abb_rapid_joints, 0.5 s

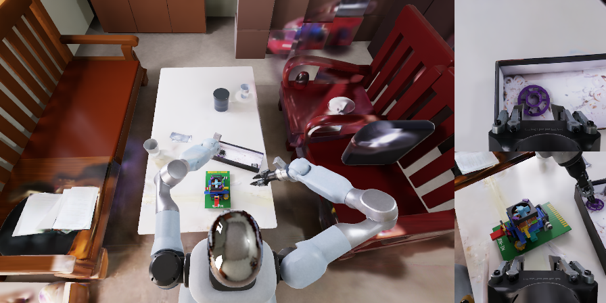R joints 60 29 -111 104 81 -20 -32, 457 -144 209, 16 63 -76, 89 -43 -17, 40. L joints 152 84 -81 -44 -127 33 -7, 736 26 57, 41 -20 -89, -42 -91 1, 46. Camera -90 32 1383, 53 -3 -85, -3 -100 2
T_ROB_R: MoveAbsJ [60.1,29.1,-110.9,104.1,80.8,-20.1,-31.8], vmax, fine, tool0;
T_ROB_R: g_MoveTo 40.0;
T_ROB_L: MoveAbsJ [151.6,83.5,-80.5,-44.4,-126.6,32.6,-7.5], vmax, fine, tool0;
T_ROB_L: g_MoveTo 45.5;

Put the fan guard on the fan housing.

T_ROB_R: MoveAbsJ [60.2,29.2,-111.0,104.1,80.9,-20.1,-31.8], vmax, fine, tool0;
T_ROB_R: g_MoveTo 41.4;
T_ROB_L: MoveAbsJ [155.7,87.8,-79.3,-34.0,-124.7,34.9,-2.6], vmax, fine, tool0;
T_ROB_L: g_MoveTo 44.0;
